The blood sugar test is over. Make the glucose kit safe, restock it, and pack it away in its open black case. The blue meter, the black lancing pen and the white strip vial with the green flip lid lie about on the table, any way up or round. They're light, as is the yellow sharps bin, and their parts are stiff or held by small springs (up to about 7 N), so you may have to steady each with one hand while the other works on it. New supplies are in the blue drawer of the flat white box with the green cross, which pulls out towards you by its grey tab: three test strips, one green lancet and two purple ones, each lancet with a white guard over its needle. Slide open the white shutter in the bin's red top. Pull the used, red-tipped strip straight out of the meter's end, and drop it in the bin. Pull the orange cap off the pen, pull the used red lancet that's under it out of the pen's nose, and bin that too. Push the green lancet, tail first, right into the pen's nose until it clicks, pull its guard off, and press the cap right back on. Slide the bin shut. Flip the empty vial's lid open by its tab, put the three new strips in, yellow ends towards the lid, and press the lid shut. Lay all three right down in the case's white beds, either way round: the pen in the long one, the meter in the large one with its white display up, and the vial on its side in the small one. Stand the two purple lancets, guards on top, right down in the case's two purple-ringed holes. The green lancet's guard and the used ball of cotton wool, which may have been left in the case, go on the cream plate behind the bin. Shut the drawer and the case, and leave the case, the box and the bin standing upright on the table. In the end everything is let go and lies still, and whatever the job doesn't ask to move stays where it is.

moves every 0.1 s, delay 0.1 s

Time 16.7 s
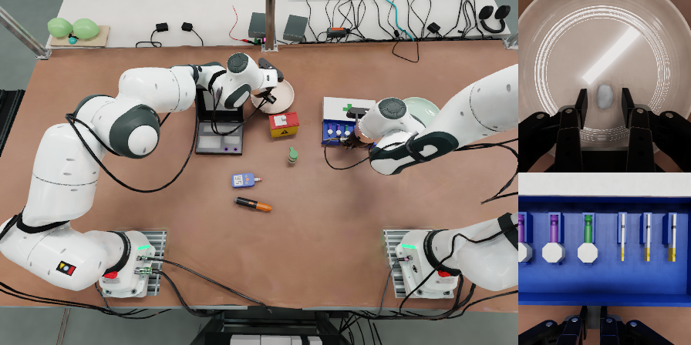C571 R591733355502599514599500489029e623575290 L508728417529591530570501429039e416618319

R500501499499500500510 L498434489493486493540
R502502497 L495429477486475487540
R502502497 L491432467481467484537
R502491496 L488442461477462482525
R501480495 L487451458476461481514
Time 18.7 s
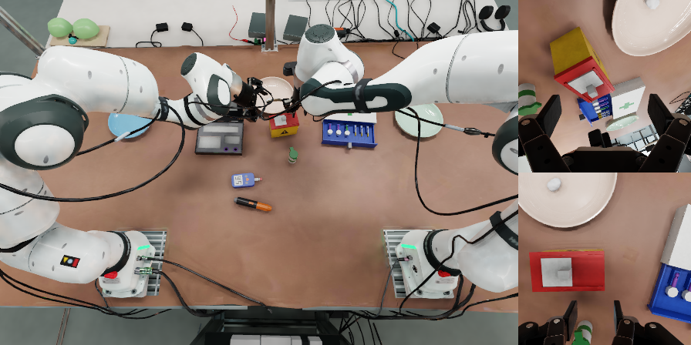C571 R530702376500600501599500515043e610585297 L503704380560579514506478597088e402587305

R466513516498497500500 L504535483476475487500
R479507511 L506526489481481489500
R488503507 L507518492485486491500
R493501504 L509507496490491493500
R495500501 L510499499494494494500
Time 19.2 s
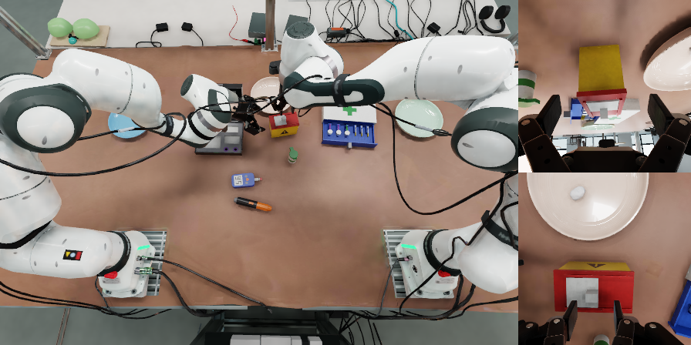C571 R524704379499600499599501517043e605592303 L502715376563577511486497599088e399592311

R496501500 L510495501496496495500
R497502500 L510494501497497495500
R498503501 L510495502498497496500
R500503502 L510495502498498496500
R501502503 L509496502498498496500
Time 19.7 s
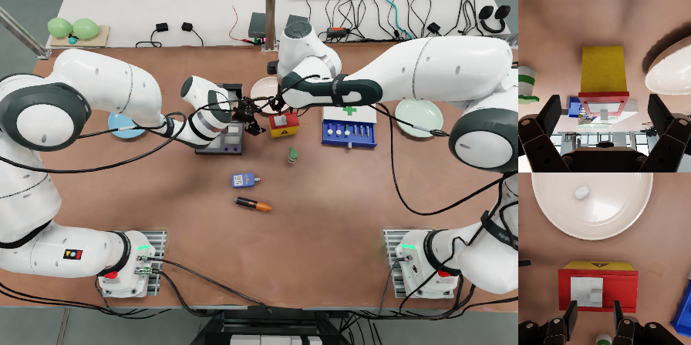C571 R522704379499600499598501518043e605593303 L503714376564576512483499599088e398593312

R502500503 L506499502499499497500
R502499502 L503501502
R502499501 L501502502
hold
hold
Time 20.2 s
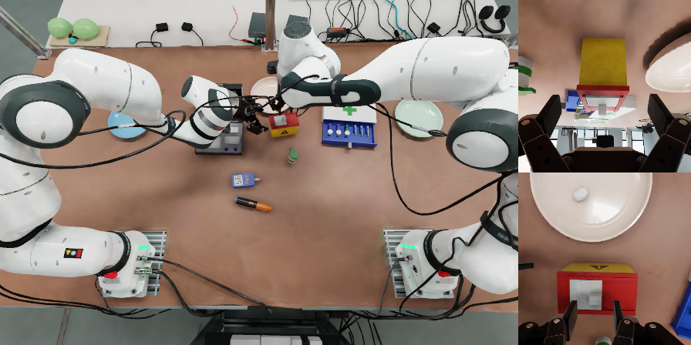C571 R523704380500600499598500517043e604593303 L505713376566574511482501598088e397594313

hold
hold
hold
hold
hold
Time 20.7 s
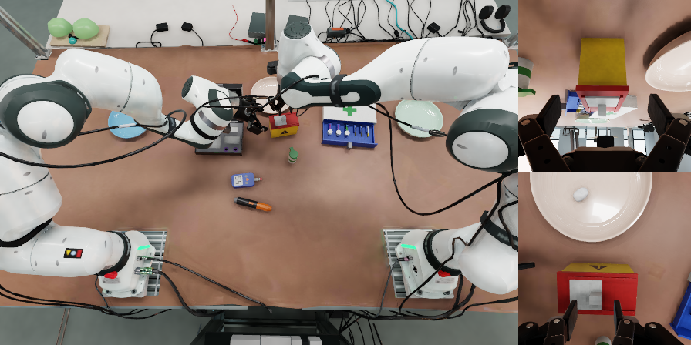C571 R523705379500600500598500518043e604593303 L505714376566574511483501598088e398595313

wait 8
R499507497500501500500 L505507499500501501500
R498514495500502500500 L510515498500502501500
R498523495 L517523500
R497530496 L523529503
R496529500 L523529506
R495527502 L521528508
R495519503 L514521509
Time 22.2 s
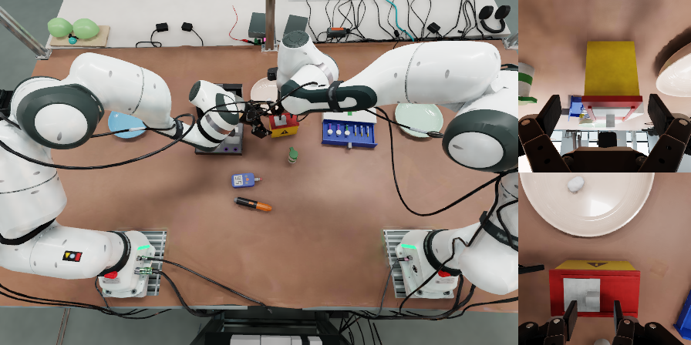C571 R523711377501600499599499517043e603594304 L510719374566575510484501599088e402598314

R495512503 L509515509
R495507503 L505509508
R495505503 L503507507
R495504503 L503506506
R495504503 L503507505
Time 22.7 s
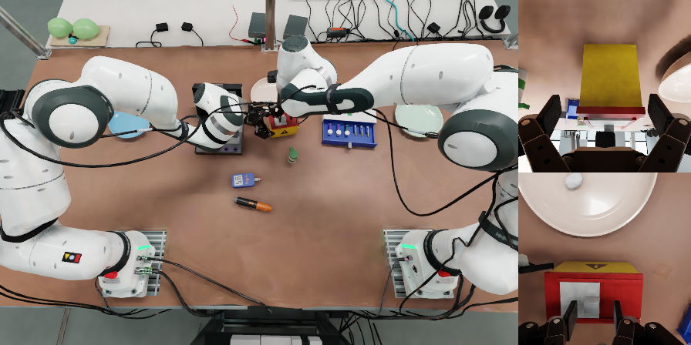C571 R523713378501600499599499517043e603596304 L512721376566575510483501599088e403601316

R496505503 L503507504
R497505502 L503506502
R498504501 L502503501
R499502501
hold
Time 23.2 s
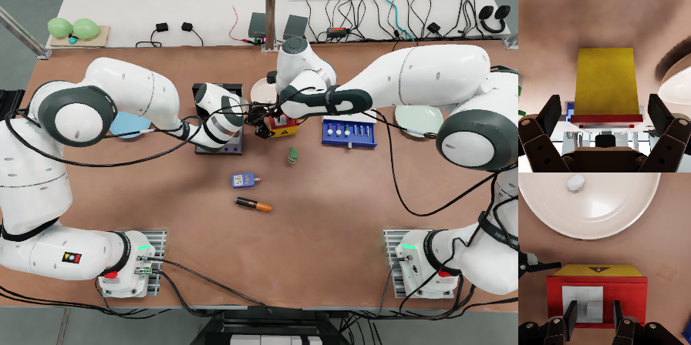C571 R522715378500600500599500516043e602596305 L513724377566575510485500599088e404603317

R499498501 L500498500
R499498501 L499498499
R499498501 L499498499
R500498501 L499499499
L499499499
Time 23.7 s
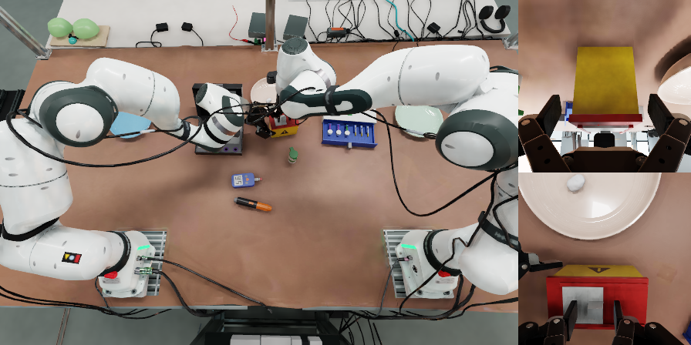C571 R522714378500600500599500516043e602596305 L513723377566574510484500599088e404603317

L499499499
L499499499
L499499499
L499499499
L498499499
L498499499
L498499499
L498499499
L498499499
R500500499500501500460 L499499499500501500460
R500500499500501500460 L499499499500501500460
R500500499500501500460 L499499499500501500460
R500500499500500500473 L499499498500501500460
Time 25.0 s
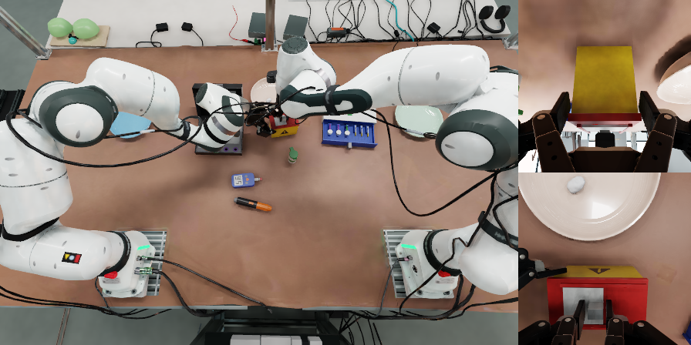C571 R522714378500600500599500516017e602596305 L513723377566575511484500599065e404603317

R500500499500500500483 L499500498500501500460
R500500499500500500483 L499500498500501500460
R500500499500500500483 L499500498500501500460
L499500498
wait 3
R509500501 L499500499
R517500503 L498500498
R526500504 L497500498
R535500505 L496500498
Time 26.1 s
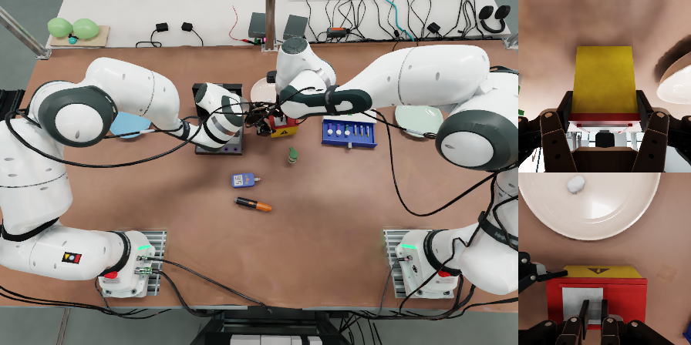C571 R524714378500600500599500515017e604595305 L512723377566575510484500599065e404603317

R541500506 L495500498
R544500507 L495500498
R539500506 L495500498
R534500504 L494500497
R524500502 L495500497
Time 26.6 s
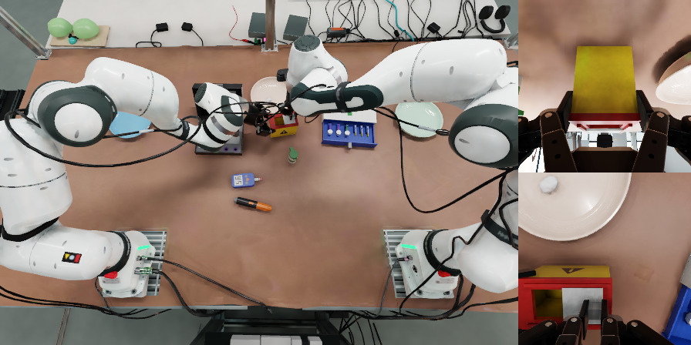C571 R533714380501600500599499515017e607593304 L512723377566575510484500599065e403603317

R518500501 L495500497
R518500502 L495501498
R517500503 L495500498
R514500502 L497501499
R510500502 L499501499
R507500501 L500501499
R504500501 L501501500
R504500501
R504500501
R504500501
R504500501
R504500501
R504500501
R504500501
R504500501
R504500501 L501501500500500500522
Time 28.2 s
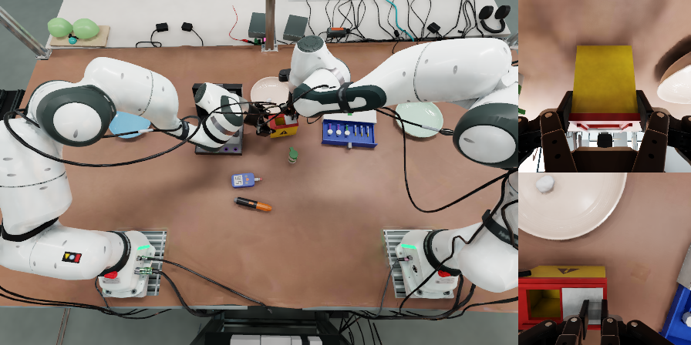C571 R533714380500600500599500515017e608592304 L512723377566574510484500599065e403603317

R504500501 L501501500500500500522
R504500501 L501501500500500500522
R503500500 L501500500500500500516
R499500497 L501499502
R495500494 L501499503
